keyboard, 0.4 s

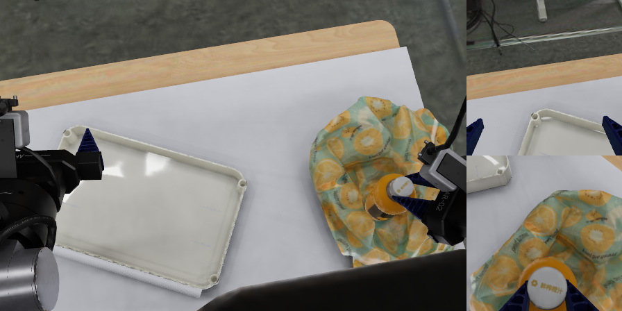R 242 806 193, -59 73 34, 50 0 87, 30. L -259 773 262, -3 58 82, 100 1 3, 103. Camera 957, 0 96 29, 100 0 0

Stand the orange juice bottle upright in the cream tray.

R> a1 r45 s1 q4 x30
